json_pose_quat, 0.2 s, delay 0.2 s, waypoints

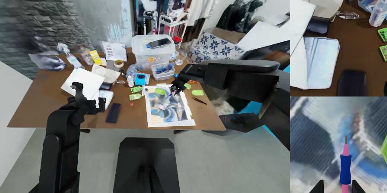R 583 -194 15, -24 25 -94, 71 71 1, 28. L 420 281 202, 77 1 -64, 0 -100 -1, 99. Base. Camera 219 23 591, 50 0 -87, 2 -100 0
{"right": {"position": [0.583, -0.194, 0.015], "rotation": [0.159, -0.376, -0.910, -0.071], "gripper": 0.028}, "left": {"position": [0.420, 0.281, 0.202], "rotation": [0.003, -0.906, 0.000, -0.423], "gripper": 0.099}, "base": [0.000, 0.000, 0.000]}

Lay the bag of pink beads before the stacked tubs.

{"right": {"position": [0.565, -0.184, 0.051], "rotation": [0.227, -0.342, -0.908, -0.079], "gripper": 0.054}, "left": {"position": [0.421, 0.280, 0.202], "rotation": [0.003, -0.907, -0.003, -0.420]}}
